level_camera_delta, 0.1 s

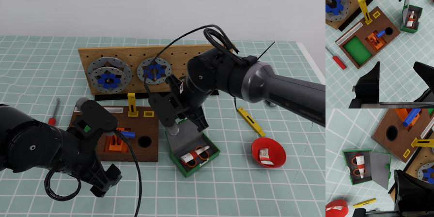R 50 458 352, -19 95 26, -54 -32 78, 1. L -112 426 201, 25 92 30, 75 1 -66, 87. Camera 551, 2 78 63, 100 -3 0

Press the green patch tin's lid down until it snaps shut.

R502512502502500501499 L500500500500500500501
